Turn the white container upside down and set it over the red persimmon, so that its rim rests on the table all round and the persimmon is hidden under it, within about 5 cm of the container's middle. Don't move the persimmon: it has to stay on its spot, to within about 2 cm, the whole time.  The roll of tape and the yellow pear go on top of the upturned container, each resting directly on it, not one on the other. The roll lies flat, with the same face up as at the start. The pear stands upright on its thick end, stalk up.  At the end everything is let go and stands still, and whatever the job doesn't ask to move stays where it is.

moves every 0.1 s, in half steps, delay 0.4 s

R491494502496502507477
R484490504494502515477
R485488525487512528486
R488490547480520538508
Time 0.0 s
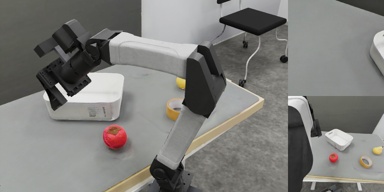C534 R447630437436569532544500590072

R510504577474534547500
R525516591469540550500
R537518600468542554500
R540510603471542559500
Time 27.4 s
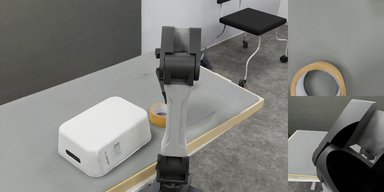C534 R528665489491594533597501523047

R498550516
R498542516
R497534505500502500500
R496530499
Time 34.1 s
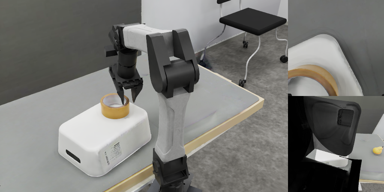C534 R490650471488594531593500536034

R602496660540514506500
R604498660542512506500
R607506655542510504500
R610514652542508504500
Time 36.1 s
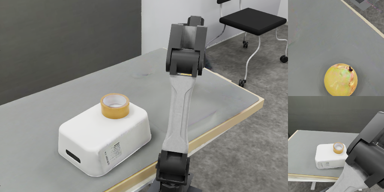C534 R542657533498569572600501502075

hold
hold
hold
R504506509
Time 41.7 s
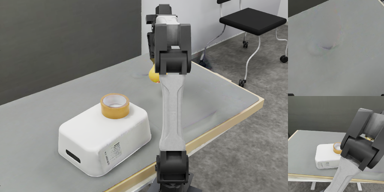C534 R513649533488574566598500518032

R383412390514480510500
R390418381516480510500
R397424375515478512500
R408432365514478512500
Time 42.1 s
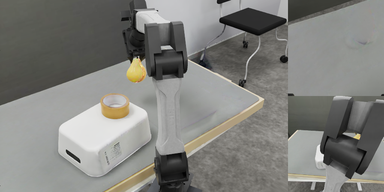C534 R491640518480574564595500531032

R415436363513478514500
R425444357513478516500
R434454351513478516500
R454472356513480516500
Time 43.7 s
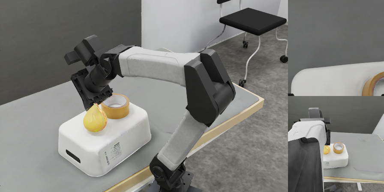C534 R463644450455572553574498567032

R493502494502498507500
R493502494500498506500
R495502495500498506500
R496502493
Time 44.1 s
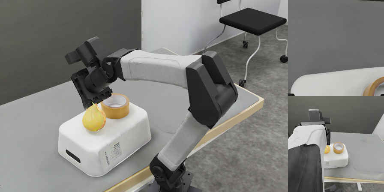C534 R462644451453569555575498566031

R496502493
R498502493
R497502495
R497502495
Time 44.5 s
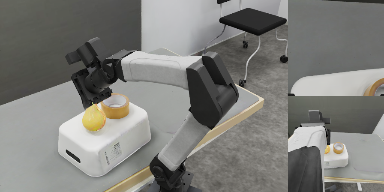C534 R461644452452567556575498566031

R497502495
R497502495
R499502496
R499502496
hold
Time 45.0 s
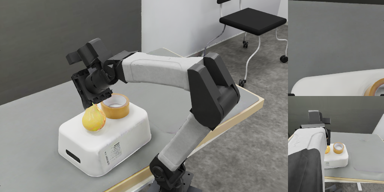C534 R461644452451566557575499566031

hold
hold
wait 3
R500502498498500500540
R500502498498500500540
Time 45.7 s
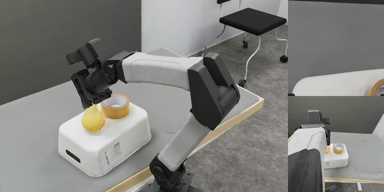C534 R461644451451566556575500566031

R501498502500502500533
R501488513506504501511
R498484516508504502500
R498484516508504502500
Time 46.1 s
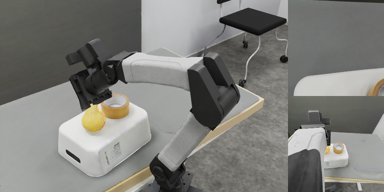C534 R461644451450567555574500567041

R498484516507504504500
R508488508504504499500
R517492498500502494500
R529472483498502491500
R541452469497500489500
R539420467501502496500
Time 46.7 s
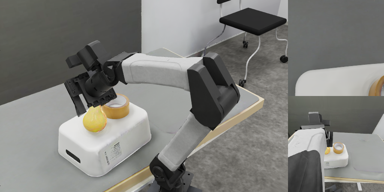C534 R461646449451569553574501567074

R535400466504500501500
R531404469503502503500
R529418474501502502500
R524438479502502500500
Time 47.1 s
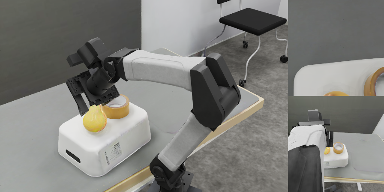C534 R465643447454572552574499567074

R518450484501502502500
R514470487
R513482491
R510490492
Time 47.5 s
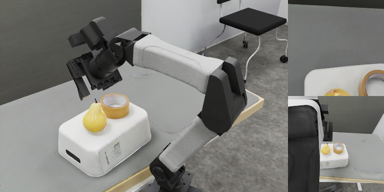C534 R466627444450567554574500567074

R510490494
R507490496
R505488497
R503490497
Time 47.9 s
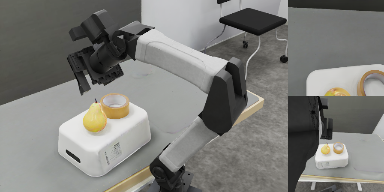C534 R467623443450567555574500567074

R502494499
hold
hold
hold
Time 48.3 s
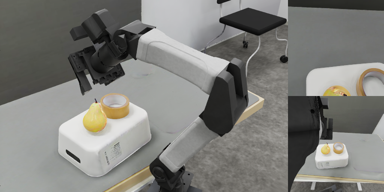C534 R468622442450567555574500567074

hold
hold
hold
hold
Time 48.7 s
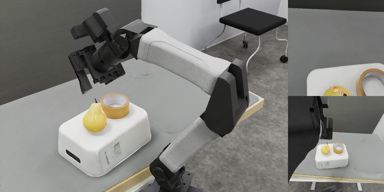C534 R468621442450567555574501567074

hold
hold
hold
hold
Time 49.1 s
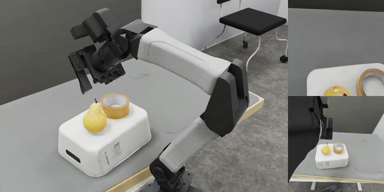C534 R468621442450567555574501567074

hold
hold
hold
hold
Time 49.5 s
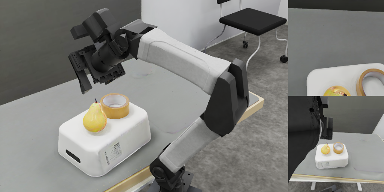C534 R468621442450567555574501567074

done
